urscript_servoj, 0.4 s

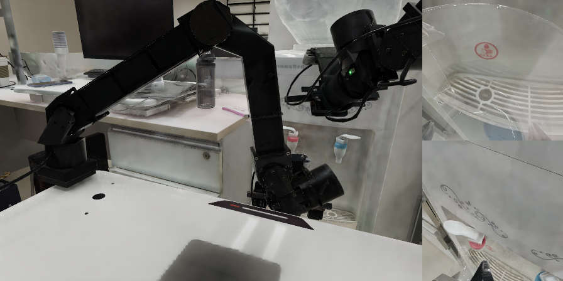R joints 45 81 30 20 13 7, 299 -62 96, 74 43 -51, 50 -87 0, 0. L joints -67 148 70 20 -59 -54, 298 -26 -120, 86 13 -49, 14 -99 -2, 73. Camera -304 -110 230, 86 40 -33, 42 -91 0
servoj([0.7866, 1.4141, 0.5304, 0.3528, 0.2288, 0.1184]) # right
rq_move(255) # right
servoj([-1.1639, 2.5817, 1.2159, 0.3506, -1.0351, -0.9473]) # left
rq_move(44) # left

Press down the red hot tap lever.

servoj([0.8247, 1.5593, 0.6351, 0.3639, 0.2624, 0.1802]) # right
servoj([-1.1222, 2.6599, 1.2810, 0.4745, -1.0408, -0.8423]) # left
rq_move(163) # left
